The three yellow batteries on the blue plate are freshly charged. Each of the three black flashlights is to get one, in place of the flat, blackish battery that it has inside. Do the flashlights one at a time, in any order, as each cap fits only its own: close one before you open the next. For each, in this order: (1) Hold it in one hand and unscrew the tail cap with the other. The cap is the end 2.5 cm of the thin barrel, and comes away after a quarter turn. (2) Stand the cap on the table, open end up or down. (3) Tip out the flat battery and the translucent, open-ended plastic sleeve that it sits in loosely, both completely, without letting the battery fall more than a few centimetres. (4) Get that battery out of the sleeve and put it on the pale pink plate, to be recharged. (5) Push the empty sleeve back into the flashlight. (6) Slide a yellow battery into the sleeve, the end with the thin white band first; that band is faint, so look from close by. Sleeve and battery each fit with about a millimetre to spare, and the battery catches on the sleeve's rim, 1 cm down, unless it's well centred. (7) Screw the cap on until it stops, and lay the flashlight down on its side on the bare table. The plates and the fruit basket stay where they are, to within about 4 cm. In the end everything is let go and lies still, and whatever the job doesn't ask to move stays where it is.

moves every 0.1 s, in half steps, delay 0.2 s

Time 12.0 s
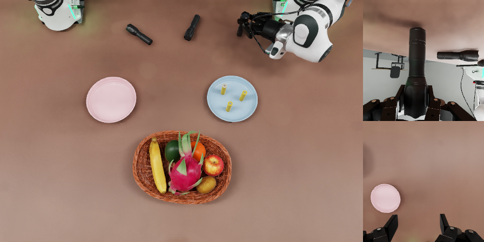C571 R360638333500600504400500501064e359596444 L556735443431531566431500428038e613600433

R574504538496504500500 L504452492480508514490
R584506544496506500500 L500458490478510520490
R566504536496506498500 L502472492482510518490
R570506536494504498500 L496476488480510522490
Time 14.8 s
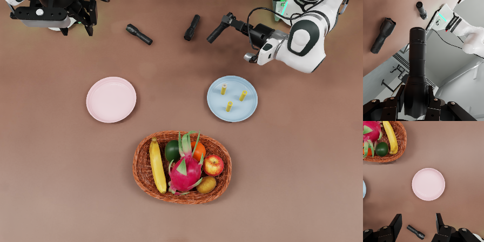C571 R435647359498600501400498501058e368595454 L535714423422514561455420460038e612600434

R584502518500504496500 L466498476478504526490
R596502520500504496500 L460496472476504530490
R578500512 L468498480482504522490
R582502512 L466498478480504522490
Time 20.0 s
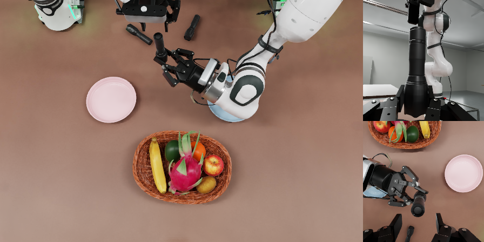C571 R479662373500600500400500504058e381600441 L477695374416466542546499589038e596630402

L498504498
hold
hold
hold
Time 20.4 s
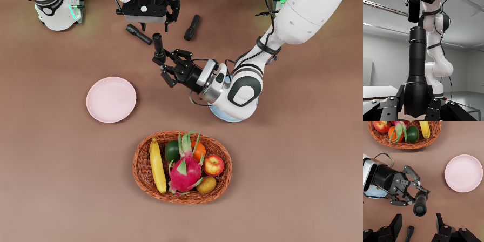C571 R479662373500600500400500504058e381600441 L476695374416465542545500589038e595632401

hold
R500520498502498498500
R500536498
R500544498
R504550500
R504548500
R506544500
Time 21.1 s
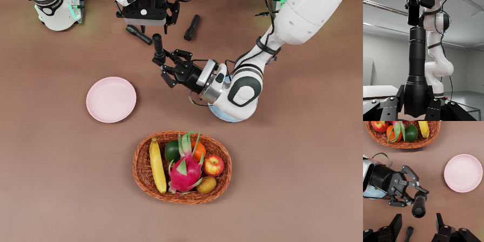C571 R478665373499600500400499504058e381600441 L476696374416466542545500589038e595632401

R504532500
R504528500
R504526500
R504528500
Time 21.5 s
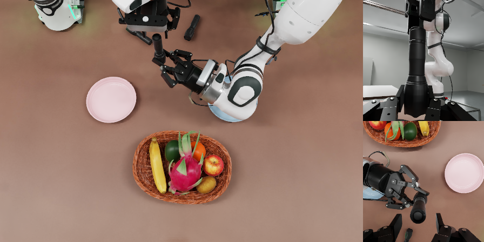C571 R478670373499600500400499504058e381600441 L476696374416466542545500589038e595632401

R504530500
R504530500
R504524500
R504518500
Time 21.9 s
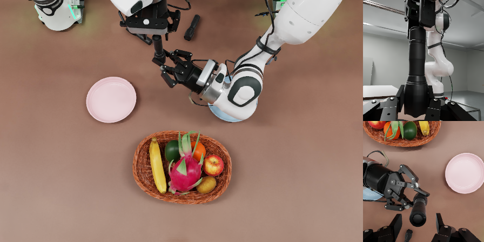C571 R478672373499600500400499504058e381600441 L476696374416466542545500589038e595632401

R504512500
R504510500
R502510500
R500506502
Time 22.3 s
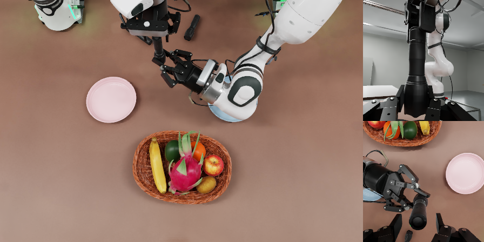C571 R478674373499600500400499504058e381600441 L476695374416466542545500589038e595632401

R500502504
R500498506
R502496506
R500496506
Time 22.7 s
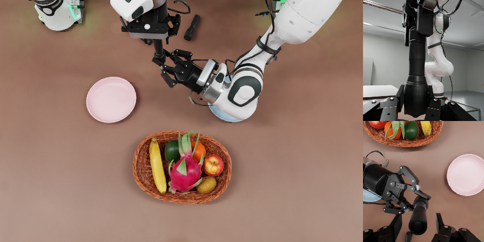C571 R478675372500600500400500503058e381600441 L476695374416466542545500589038e595631401

R498496504
R498496502
R498498502
hold
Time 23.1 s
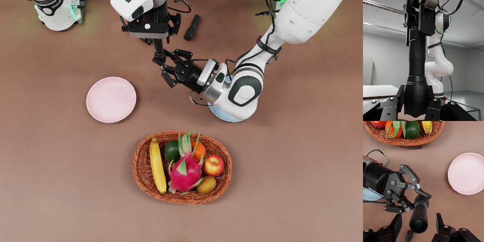C571 R479675373501600501400501503058e381600441 L476695374416466542545500589038e596631401

hold
hold
hold
hold
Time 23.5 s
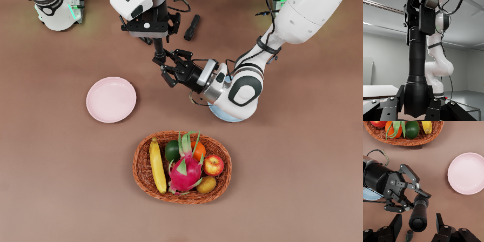C571 R479675373501600501400501503058e381600442 L476695374416466542545500589038e596631401

hold
R500498500502500502460
R500498500502500502460
R500498500502500502460
R500498500502500502462
R500498500502500502473
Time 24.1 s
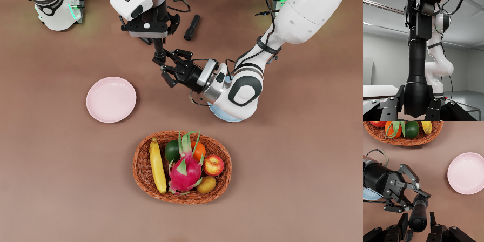C571 R479675373501600501400501503033e381600442 L476695374416466542545500589038e596631401

R500498500502500502473
R500498500502500500473
hold
hold
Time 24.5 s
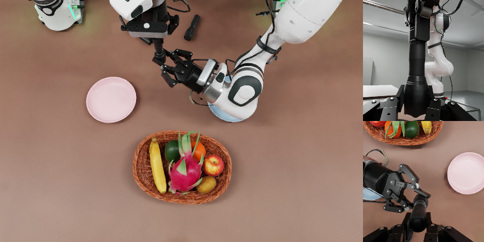C571 R478675373500600501400500503027e381600442 L476695374416466542545500589038e596631401

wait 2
R502502498500454500490
R502502498500406500490
R502502498500372500490
R504502498500360498490
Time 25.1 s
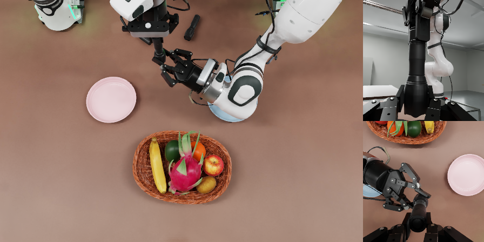C571 R478674373500600501400501491027e381600442 L476695374416466542545500589038e596631401

R504500498498396500490
R506500498498394500490
R506502498498380500490
R506502498496360500490
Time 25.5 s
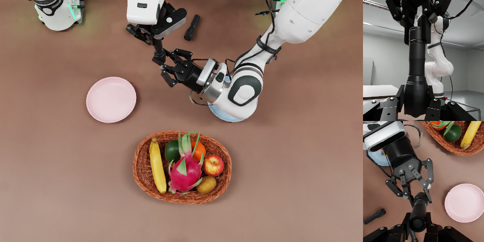C571 R478675373501600503425502434027e381600441 L476695374416466542545500589038e596631401

R506502498496352500490
R506502498494352500490
R506504498494392500490
R506506498494390500490 L500498496
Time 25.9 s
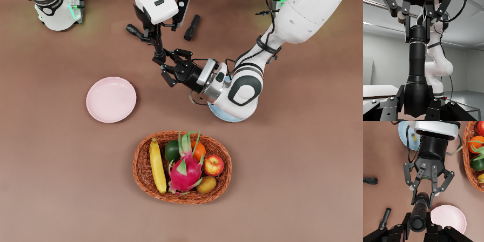C571 R478674373502600504486504401027e381600440 L476695374416466542545499589038e596631401

R506506500494424502490 L500498496
R506506500494452502490 L500498496
R506500500492478504490 L500498496
R506492500492490504490 L500498496
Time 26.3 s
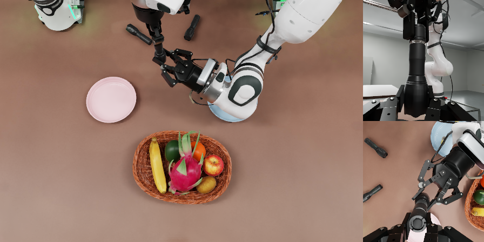C571 R478674373502600505536504407027e380600440 L476696374416466542545499589038e596631401

R506470500494494504490 L500498498
R504452500494496504490
R506458498494496504490
R506474492492498502490 L496498506
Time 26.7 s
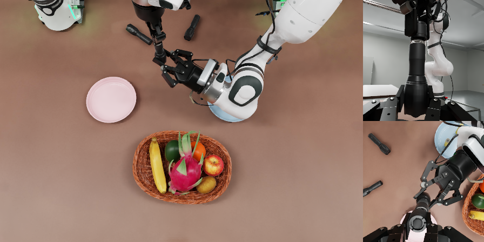C571 R478671374501600505541504409027e380600440 L476696374416466542545499589038e596631401

R506492490492498502490 L494498510
R506504488492498502490 L494498510
R504506490492498502490 L494500510
R504506490492498502490 L494500508
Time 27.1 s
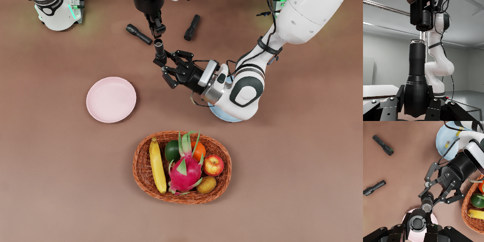C571 R478666374501600505541504409027e380600441 L477695373416466542544500590038e596631401

R504506490494498502490 L496500506
R506506490
R506506492
R506504492
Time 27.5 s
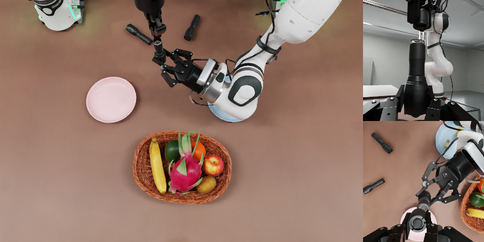C571 R478666374500600503543503410027e381600441 L476695374416466542545500589038e595631401

R504502496
hold
hold
hold
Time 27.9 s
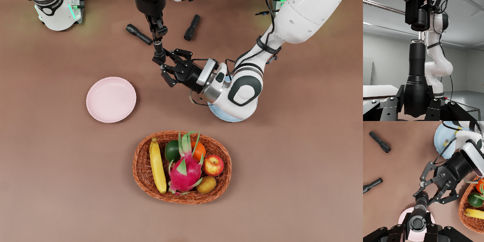C571 R479667373500600502543502410027e381601440 L476695374416466542545500589038e595631401

hold
R478512514500510500490 L506512512506496490490
R454528528500520500490 L512526526514492478490
R448532532500520500490 L514528530514492476490
R434546544500522500490 L518524536516488472490
R426552554500526498490 L520518538516488472490
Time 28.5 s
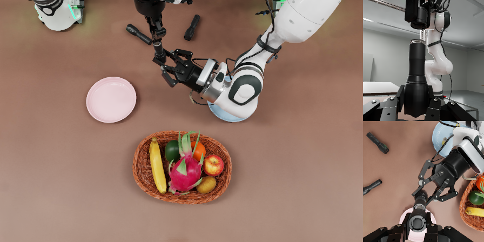C571 R478669373500600502539502408027e380600441 L476698375415468541545495589038e596630402

R420560560500528498490 L520518538516486470490
R430548552500524498490 L518512532512488476490
R426550550500524498490 L520514532512488474490
R426554550500526496490 L520518532514488474490
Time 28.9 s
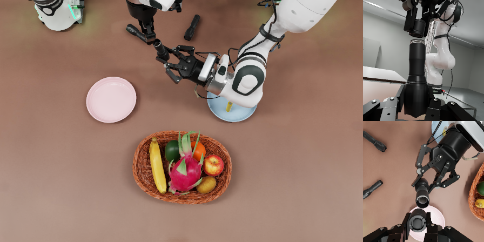C571 R471677377498600501529501404027e377598447 L478702380410476536541482590038e597625406

R422562552502530494490 L522522534516486470490
R432548544502526494490 L518516530512488476490
R428550544500526494490 L520514534512488476490
R428550546500528494490 L520516534512488474490
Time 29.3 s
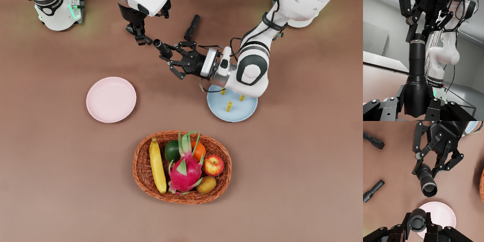C571 R464686382498600501518501402027e373596455 L480706384406484531534471589038e598619410

R424558550500530494490 L520520538514488470490
R432546544500526496490 L516514532510490476490
R430548544500526496490 L518514534510490476490
R430548544500528494490 L518516536512490474490
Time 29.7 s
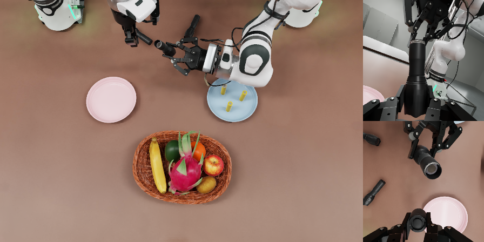C571 R456695386498600501508501400027e371595461 L482710388404493526527461588038e599615415

R426556546500532494490 L520520538514488472490
R434544538500526494490 L518512532510490476490
R432546540498528494490 L520512534510490476490
R430548542498530494490 L522512534510490474490
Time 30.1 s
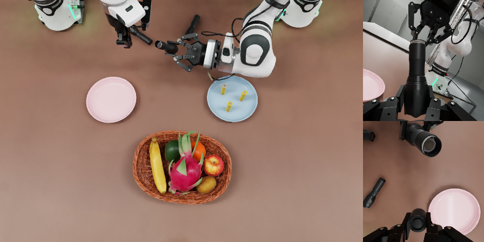C571 R449704391497600501497501400027e369595466 L483714392403502523519452586038e599611420

R424554544498532494490 L522516538512488472490
R434542538498526494490 L520510532510490478490
R436548538498526494490 L520510534510490478490
R440554538498528492490 L522512534512490476490
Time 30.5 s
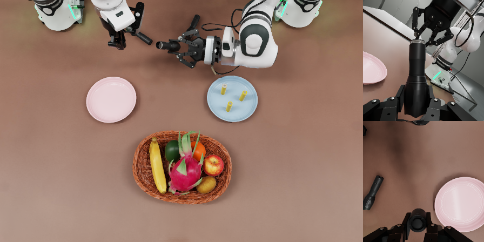C571 R442712395497600501485501401027e367595470 L485717397403512520510445583038e599607425

R438564540498532492490 L524518536512490472490
R446550534498526494490 L520510532508492478490
R452558532498528496490 L520508534508490478490
R462564528498530496490 L520510534510490476490
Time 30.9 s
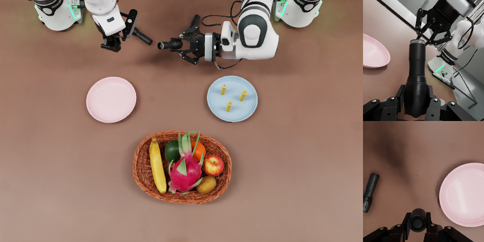C571 R435722399498600501474501403027e366595473 L487721401404522518500438578038e599605430

R464576526498532494490 L524516538512488472490
R470566522500526494490 L520508530510492478490
R476576516502528496490 L522508534510490476490
R484586510504530496490 L524514536512488474490
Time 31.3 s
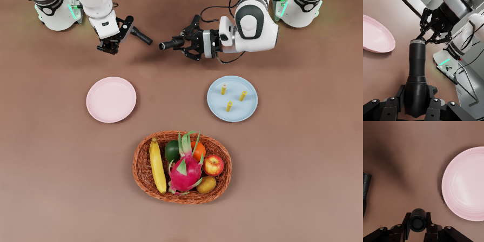C571 R431731402498600499464498407027e367595472 L489725405407532516490433574038e599603434

R488584508504528496490 L524514538512488474490
R488592506504520498490 L526520546516488468490
R486594502504514500490 L530526550518488464490
R484588502502510500490 L532534552520486460490
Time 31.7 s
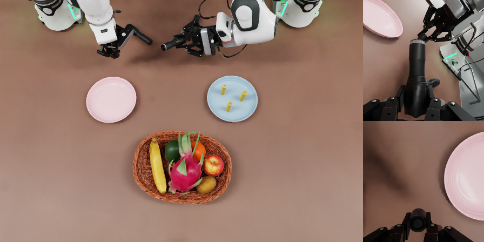C571 R430741403500600499453499412027e370595464 L491729410411543516478430568038e599601438

R486582504504508500490 L532538554522486458490
R484570506504506500490 L530546550522488458490
R486558504504504500490 L528550544522490458490
R486546500 L522558530522490456490
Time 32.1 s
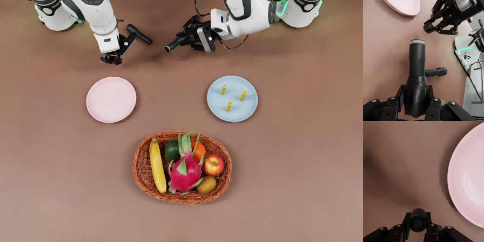C571 R430753403500600499451499413027e374597450 L494736418420558515458428555038e597601442

R486538496 L514568520524490456490
R488528496 L504584510520490462490
R488522500 L496600502518492468490
R490514502 L494584500512496478490
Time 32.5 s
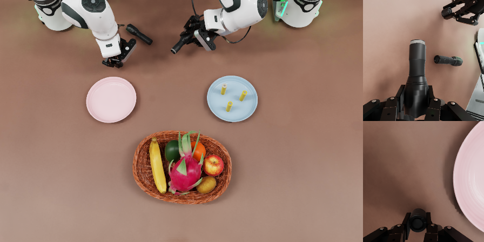C571 R429759403500600500451500413027e376599440 L498743423433572519439433543038e595602442

R488512502 L482560500518488488490
R488510500 L474532500524478496490
R486512500 L470508500530470498490
R488514500 L468490498534464502490
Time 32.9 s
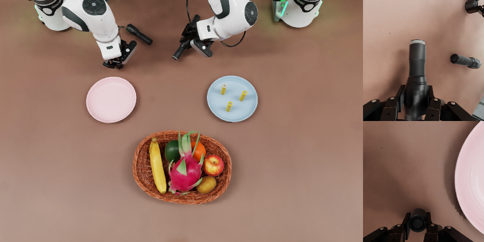C571 R430761403501600501451501413027e376600437 L498754424440577523430436532038e589607434

R488514500 L468478496536462504490
R488516502 L468472494538462506490
R488514502 L470470490540462504490
R486514502 L470468490540464504490
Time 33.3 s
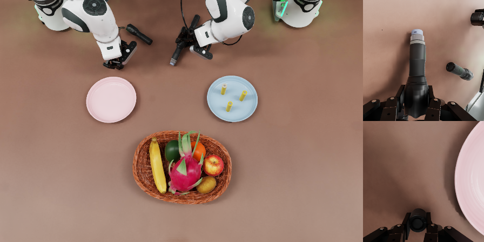C571 R430762403501600500451500413027e377601436 L493753425436573525426433507038e588609431

R486514504 L474468488542464504490
R486514504 L476468488542464504490
R486514504 L478470484544466504490
R486514504 L478470482544466502490
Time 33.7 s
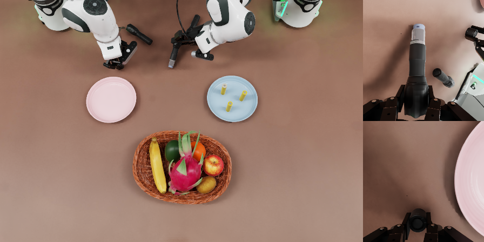C571 R430762403500600500451500413027e377601436 L489749423430566528428433479038e589609430

R486514504 L480472478546468502490
R486514504 L480474476546468502490
R486514504 L480476472546470502490
R486514504 L480478470546472502490
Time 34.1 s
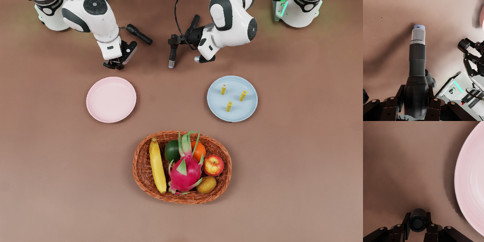C571 R430762403500600499451500413027e377601436 L486744420425559529435441452038e591609428

R486514504 L482482468548474502490
R486514504 L482486466548476502490
R486514504 L486490462548478500490
R486514504 L488492460550480500490
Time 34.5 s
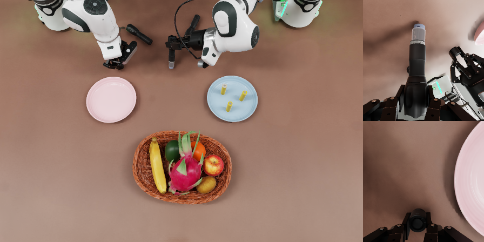C571 R430762403500600499451500413027e377601436 L483740416420552529445455429038e593610425

R486514504 L490496460548482500490
R486514504 L494500464542484500490
R486514504 L496504470536488500490
R484514504 L498506482522494500490
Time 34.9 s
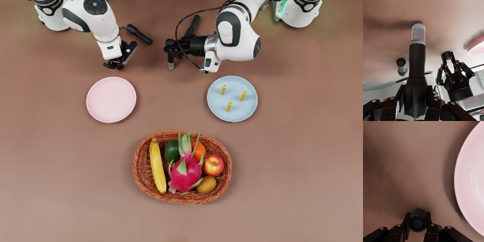C571 R430762403500600499451500413027e377601436 L481737410416544531456475414038e595612421

R484514504 L498506486518498500490
R484514504 L498506486518498500490
R484514506 L500504484520498502490
R484514506 L502506480522496502490
